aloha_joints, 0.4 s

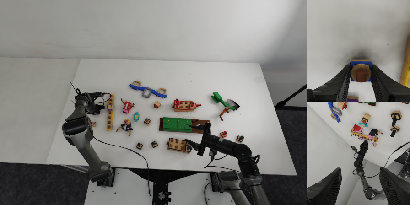R joints 8 42 -34 60 54 74, 169 -113 259, 45 77 -44, -85 23 -47, 60. L joints 21 113 -72 -4 46 15, 369 432 22, 13 2 -99, 16 -99 0, 30. Camera -81 34 996, 48 3 -88, 4 -100 -1
[0.373, 1.981, -1.259, -0.079, 0.807, 0.263, 0.30, 0.135, 0.733, -0.587, 1.051, 0.951, 1.295, 0.60]

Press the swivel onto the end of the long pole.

[0.289, 1.751, -1.121, -0.067, 0.889, 0.183, 0.00, 0.135, 0.733, -0.587, 1.051, 0.951, 1.295, 0.60]
